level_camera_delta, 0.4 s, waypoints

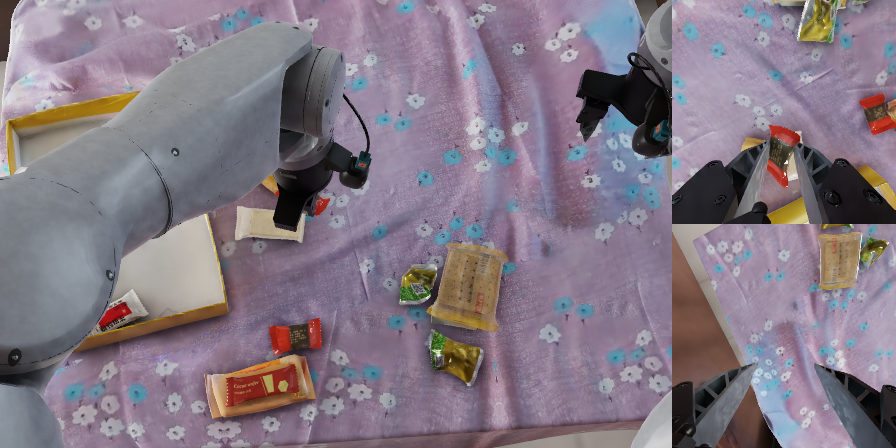R 315 668 370, 0 100 0, -95 0 32, 66. L -36 757 342, 6 100 2, -27 3 -96, 24. Camera 825, 0 93 38, 100 0 0

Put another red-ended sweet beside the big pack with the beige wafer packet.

R500500500500500500499 L525518511503513500496
